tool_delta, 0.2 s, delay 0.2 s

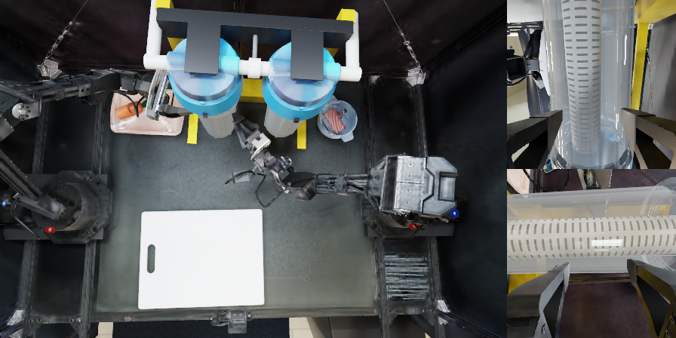R -10 706 231, -66 -2 75, -1 -100 -3, 61. L -119 692 281, 98 0 -22, 22 -1 98, 60. Camera 856, 5 99 14, 100 -5 0

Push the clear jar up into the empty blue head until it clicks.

R506518505495504499500 L497480522508499500501
